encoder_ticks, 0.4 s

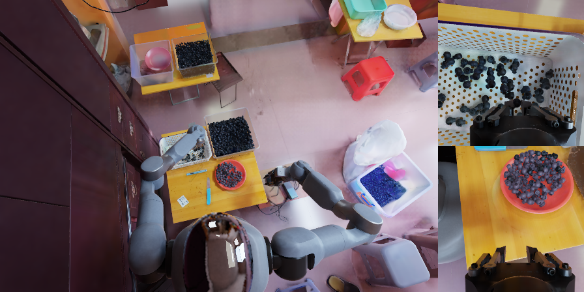R joints -33 26 -35 86 9 -3 -46, 340 -283 108, 2 42 -91, 100 -3 1, 33. L joints 0 -80 64 -37 -140 30 -54, 581 130 59, 7 9 -99, 31 -95 -6, 14. Camera 73 -7 1459, 35 -1 -94, -4 -100 -1
1673,2340,1649,3032,2156,2011,1521,33,2049,1138,2780,1626,459,2394,1434,14

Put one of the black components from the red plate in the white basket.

1673,2340,1649,3032,2156,2011,1521,34,2059,1114,2789,1672,473,2401,1461,0
